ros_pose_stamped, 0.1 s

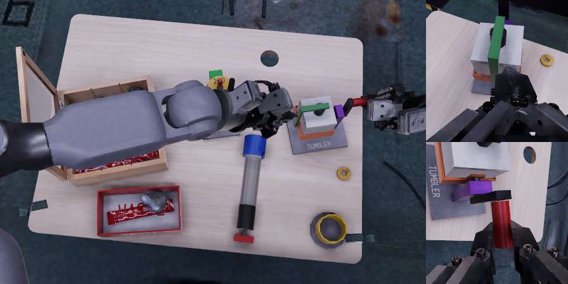R 591 -306 168, 41 37 -83, 84 20 51, 19. L 534 -150 188, 27 -70 -66, -93 -37 0, 0. Camera 169 -5 1165, 29 3 -96, 9 -100 0
right_pose: {position: {x: 0.5908, y: -0.3062, z: 0.1685}, orientation: {x: 0.563, y: 0.774, z: 0.284, w: 0.060}}
right_gripper: {position: 0.0187}
left_pose: {position: {x: 0.5339, y: -0.1501, z: 0.1875}, orientation: {x: 0.754, y: -0.512, z: 0.340, w: 0.233}}
left_gripper: {position: 0.0000}

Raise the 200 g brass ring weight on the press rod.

right_pose: {position: {x: 0.6028, y: -0.3040, z: 0.1673}, orientation: {x: 0.563, y: 0.774, z: 0.283, w: 0.059}}
right_gripper: {position: 0.0000}
left_pose: {position: {x: 0.5289, y: -0.1344, z: 0.2020}, orientation: {x: 0.754, y: -0.511, z: 0.340, w: 0.233}}
